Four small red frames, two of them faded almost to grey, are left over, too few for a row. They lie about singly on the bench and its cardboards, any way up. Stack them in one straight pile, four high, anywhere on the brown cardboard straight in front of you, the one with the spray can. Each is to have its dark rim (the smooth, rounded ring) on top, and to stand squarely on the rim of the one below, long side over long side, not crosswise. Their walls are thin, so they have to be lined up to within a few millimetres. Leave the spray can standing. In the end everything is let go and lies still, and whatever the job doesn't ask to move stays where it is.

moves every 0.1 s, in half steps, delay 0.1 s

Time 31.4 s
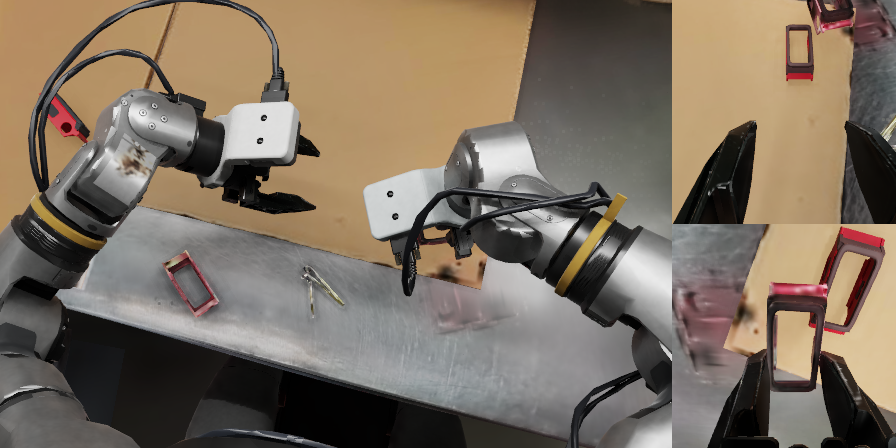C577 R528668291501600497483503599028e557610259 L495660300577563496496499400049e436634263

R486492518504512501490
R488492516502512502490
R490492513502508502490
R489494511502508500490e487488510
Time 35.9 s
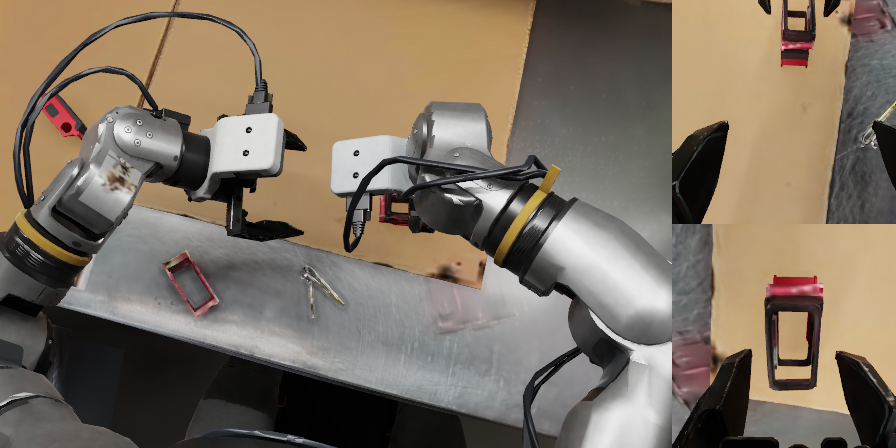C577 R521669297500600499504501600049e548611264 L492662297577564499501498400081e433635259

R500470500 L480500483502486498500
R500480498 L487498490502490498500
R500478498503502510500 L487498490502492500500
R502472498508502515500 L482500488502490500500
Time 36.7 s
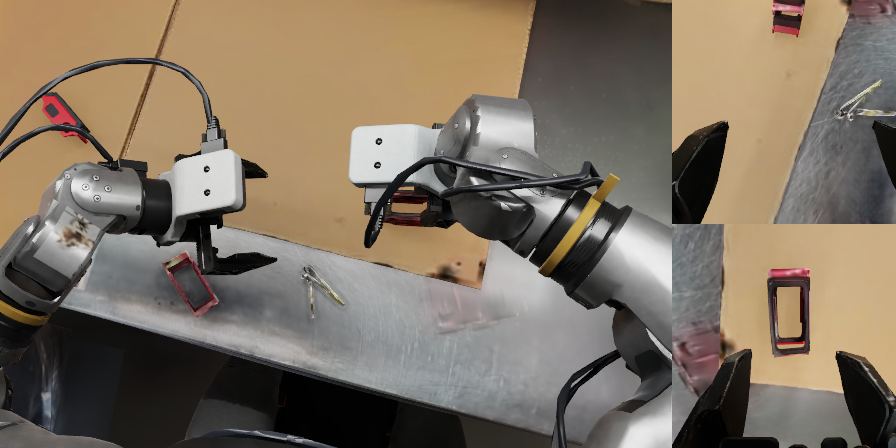C577 R523660296489599505508496600049e556609260 L484663291576564511516498401081e426635247

R496480497516502530500 L482502486502490500500
R496482499513502524500 L484504488500492500500
R490476499518498528500 L485500490502492500500
R492474499521500534500 L482502486502490500500
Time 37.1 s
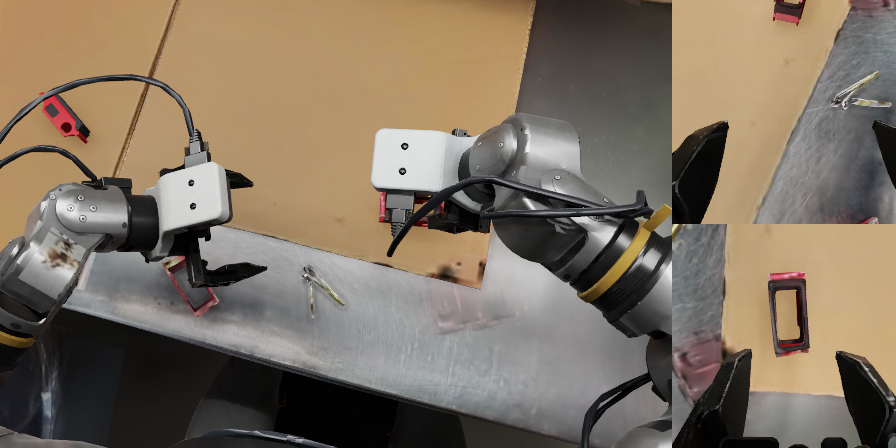C577 R523658296477597512511491599049e562610256 L481664289576564515521498402081e425635243

R494478499516500526500 L486502488502492500500
R488474502518498528500 L487500490504490499500
R492472501521500534500 L482502486502488500500
R498480498516500526500 L486504488500492500500
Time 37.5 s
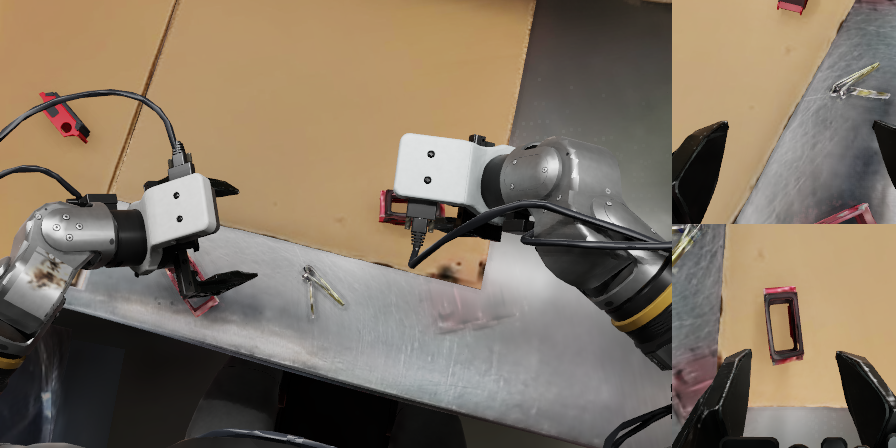C577 R523656295462590521516484597049e567613249 L478665287574564520527498404081e423635239

R492470501520500528500 L487500490502492500500
R492470499523500533500 L482504486502490500500
R496478497516500526500 L486504486500492498500
R490468503520500528500 L487500490502492498500
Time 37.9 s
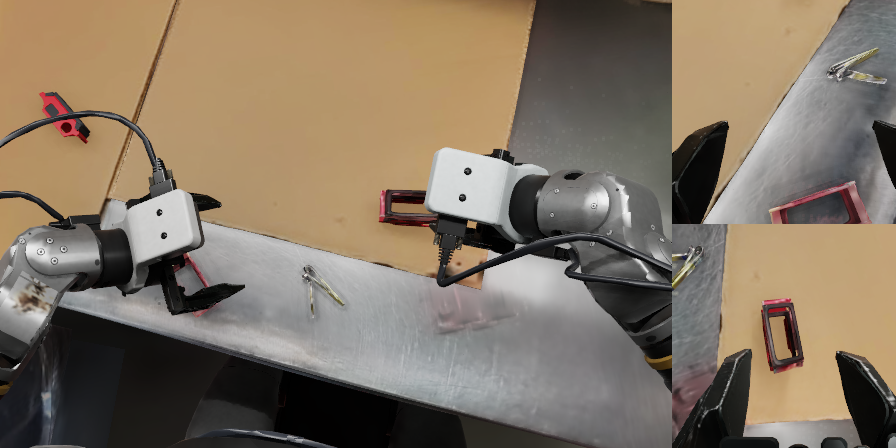C577 R524654294446578531522478595049e571617240 L474666284572565524533498406081e422634232

R494468501523502533500 L484504486502490500500
R499468496525504539500 L479506479500488500500
R496458499530502540500 L480504483502488500500
R498458500528502541500 L478504485502488500500
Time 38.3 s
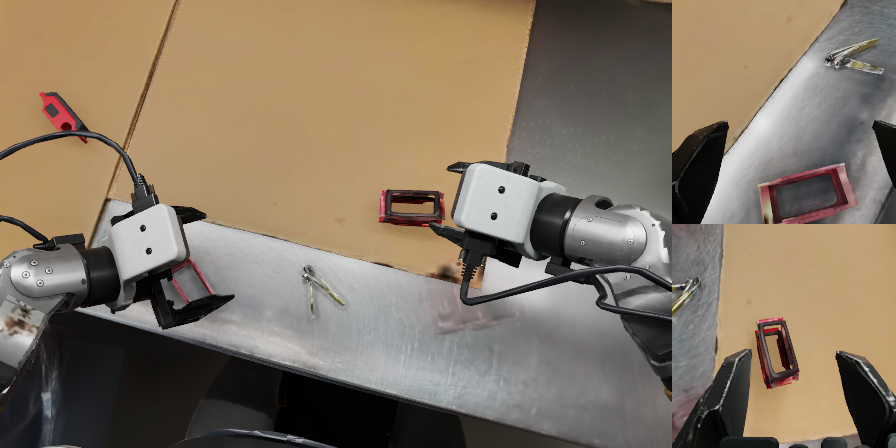C577 R524651294435565539529474592049e573620233 L472666282571564528538498408081e422633227

R502462500525504539500e497534460 L478506485502488500500
R500470502518502526500e495524474 L485504490500492502500
R498470502519502524500 L487504490500492502500
R504476499519502524500 L486506488500492502500
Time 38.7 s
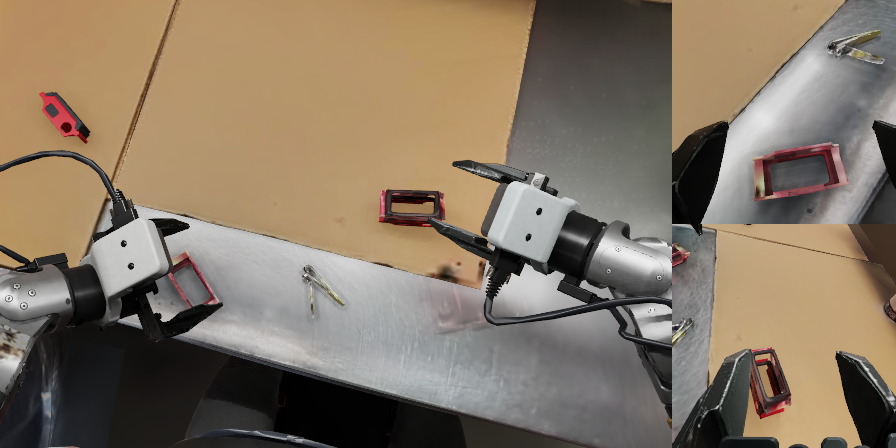C577 R524646294424544548538469587049e573625226 L468666280570563533544499410081e422632221

R503478496518502528500 L484508484500492502500
R504476497518502528500 L488506487500494502500
R501476496516502526500 L488506487500494502500
R501478494516502526500 L486508488500492500500
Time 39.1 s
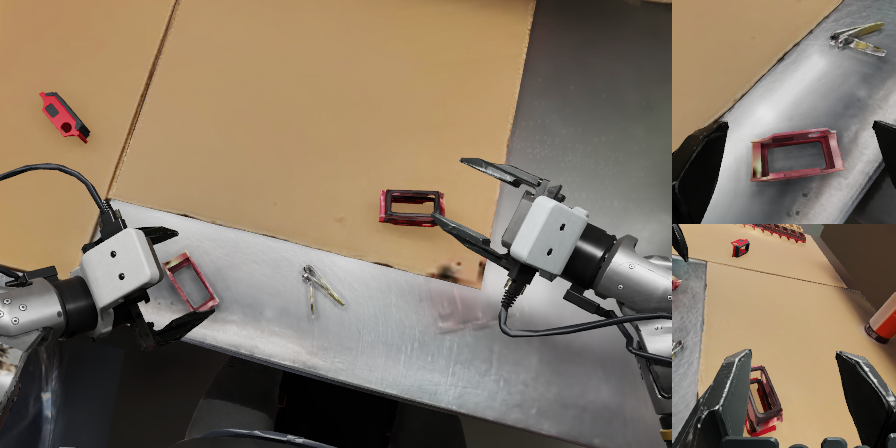C577 R524644294420526554545468583049e571629223 L466667278568564536548499412081e423632218

R501480494515502524500 L486508486500492500500
R501482494513502520500 L488506487498494502500
R501484494510500517500 L488508487498494502500
R501486494508500515500 L490508489
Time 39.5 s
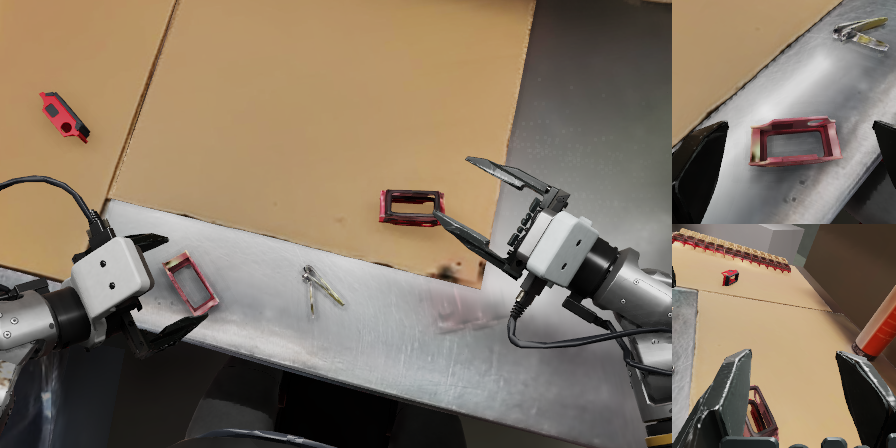C577 R525641294418513556550467580049e569633222 L464667277567564539552499414081e424631215

R501488494508500515500 L490508489498494502500
R501490494506500513500 L490508489
R499490494506500511500 L490508487
R499490494506500511500 L492508487498496500500
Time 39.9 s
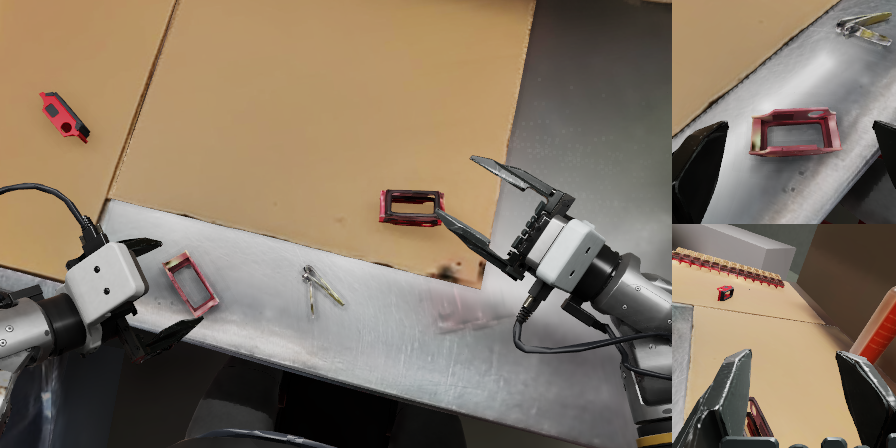C577 R525640294418505557553468578049e568635221 L463668276565564541554499416081e424631213

R499490494506500513500 L492508487
R501492494506500511500 L492508489498496500500
R501492492506500511500 L490508489496496503500
R501490492506500513500 L490508487496494503500
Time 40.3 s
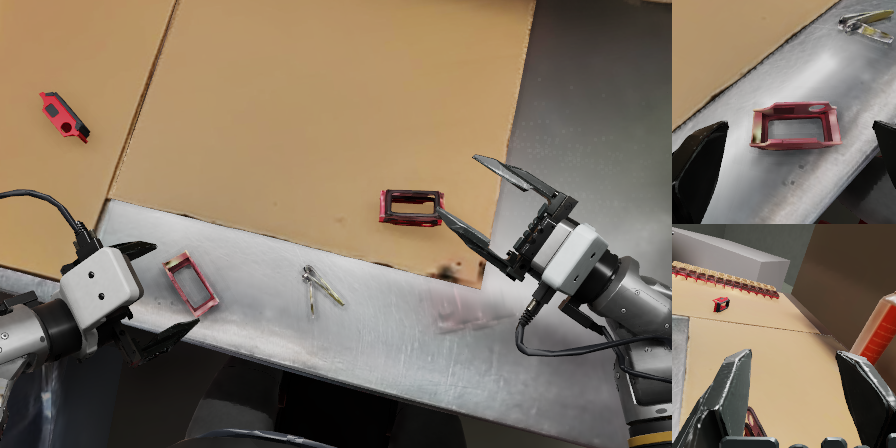C577 R525639293419499558556468577049e566636221 L462668275565563543555500417081e425630211

R499490492506500515500 L492508487496494501500
R499492494505500509500 L492508487
R499496494 L492508489
R499498494 L492508487498496502500
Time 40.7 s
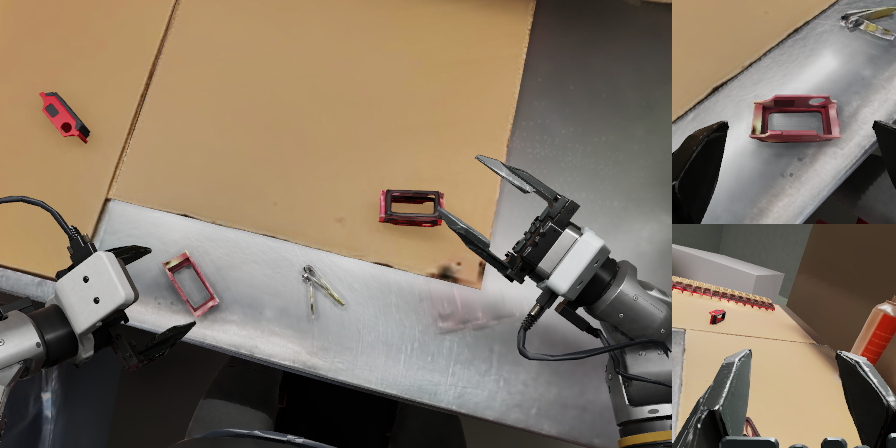C577 R525638293419493559558469575049e565638221 L460668275564563544557499418081e425630210

R497498494 L494508489
R497498494 L497508490
R497496494 L499506492
R497496496 L499506492
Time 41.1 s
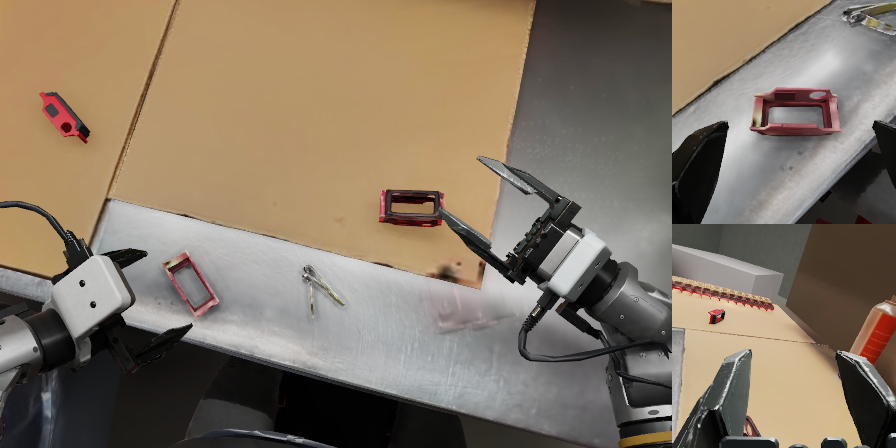C577 R526638293420492559558469575049e565638221 L460668274563563544558500418081e426630209

R498498498 L499506492
L501504494
L501504494
L501504496
